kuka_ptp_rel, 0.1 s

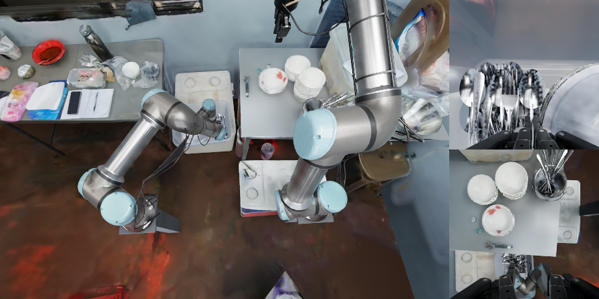R joints 95 -76 53 -67 -90 -85, 550 -222 468, -1 0 -100, -100 0 1, 40. L joints 50 -13 77 -154 -90 -44, 612 63 -356, 0 0 -100, -7 100 0, 5. Camera -142 7 1076, 38 -1 -92, -6 -100 -1

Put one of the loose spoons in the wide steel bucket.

R: GRIP(39.7)
L: PTP_REL {A1 0.00, A2 -1.48, A3 0.97, A4 0.51, A5 0.00, A6 0.00}
L: GRIP(0.0)
